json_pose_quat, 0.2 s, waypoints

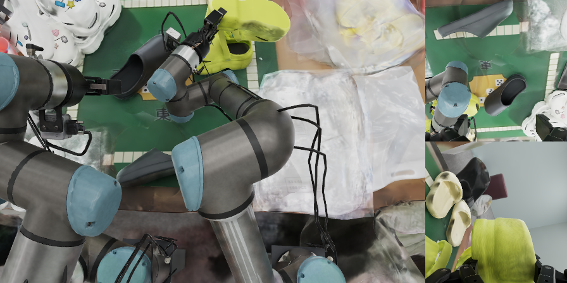R 716 32 242, 87 -47 -16, 3 -27 96, 64. L 380 283 421, 48 -1 -87, 2 100 0, 88. Camera 74 6 975, 33 4 -94, 5 -100 -2
{"right": {"position": [0.716, 0.032, 0.242], "rotation": [0.514, 0.695, 0.315, 0.393], "gripper": 0.064}, "left": {"position": [0.380, 0.283, 0.421], "rotation": [0.250, 0.009, 0.968, -0.003], "gripper": 0.088}}

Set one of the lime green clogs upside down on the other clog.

{"right": {"position": [0.722, 0.041, 0.211], "rotation": [0.518, 0.692, 0.316, 0.391], "gripper": 0.025}}
